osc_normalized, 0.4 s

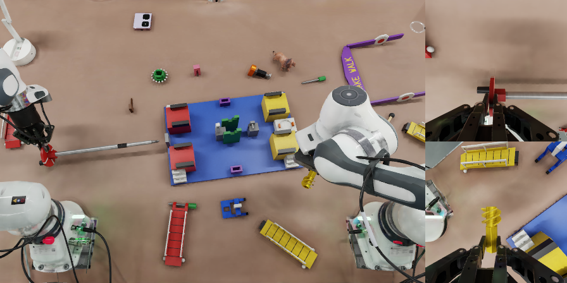R 156 -300 132, -19 -9 -98, 49 85 -17, 21. L 237 602 83, -50 -7 -86, 14 -99 0, 8. Camera -94 15 1027, 35 1 -94, 1 -100 -1

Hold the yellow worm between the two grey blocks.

[0.277, 0.326, 0.208, 0.013, -0.066, -0.321, 1.00, 0.000, 0.000, 0.000, 0.000, 0.000, 0.000, 1.00]
